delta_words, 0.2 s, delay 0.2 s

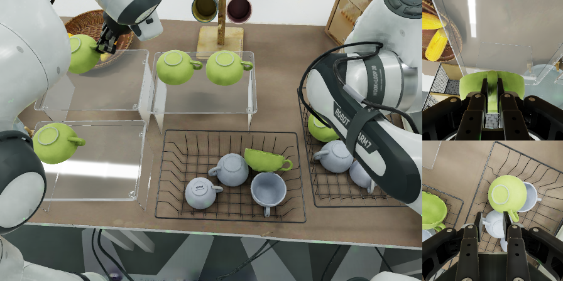R 269 632 451, 2 97 22, 93 -10 36, 30. L -306 608 613, -63 77 8, 0 10 -100, 12. Camera 855, -3 88 48, 100 3 0

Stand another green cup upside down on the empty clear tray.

R right 66 down 83 near 35 tipaway 4 ccw 29 tipright 26 open 1 L left 61 down 57 away 31 tipnear 6 cw 1 tipleft 9 close 12
